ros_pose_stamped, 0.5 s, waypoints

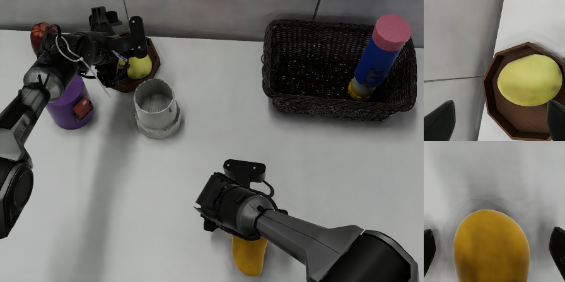R 268 -70 34, 10 -27 -96, -15 -96 25, 99. L 580 204 120, 61 -16 -78, -79 -21 -58, 75. Camera 16 -16 951, 41 3 -91, 7 -100 0
right_pose: {position: {x: 0.2680, y: -0.0695, z: 0.0340}, orientation: {x: 0.987, y: -0.069, z: 0.058, w: 0.133}}
right_gripper: {position: 0.0987}
left_pose: {position: {x: 0.5801, y: 0.2037, z: 0.1196}, orientation: {x: -0.716, y: 0.613, z: -0.300, w: 0.146}}
left_gripper: {position: 0.0749}

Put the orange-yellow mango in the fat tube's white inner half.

right_pose: {position: {x: 0.2659, y: -0.0718, z: 0.0259}, orientation: {x: 0.987, y: -0.071, z: 0.054, w: 0.136}}
right_gripper: {position: 0.0957}
left_pose: {position: {x: 0.5801, y: 0.2034, z: 0.1192}, orientation: {x: -0.716, y: 0.612, z: -0.301, w: 0.148}}
left_gripper: {position: 0.0756}
